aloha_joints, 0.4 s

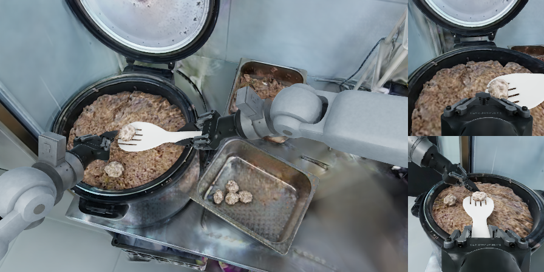R joints -128 -54 85 104 94 -10 -21, 473 87 319, 16 81 -56, 98 -18 2, 33. L joints 146 -3 -103 -128 -97 30 -19, 510 257 288, 78 -30 -55, -36 -93 0, 0. Camera 95 34 951, 51 -1 -86, -2 -100 0
[2.546, -0.060, -1.804, -2.240, -1.692, 0.519, -0.334, 0.00, -2.237, -0.947, 1.482, 1.822, 1.645, -0.180, -0.368, 0.33]

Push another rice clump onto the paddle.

[2.522, -0.075, -1.831, -2.229, -1.711, 0.556, -0.331, 0.00, -2.225, -0.921, 1.488, 1.834, 1.647, -0.169, -0.378, 0.00]
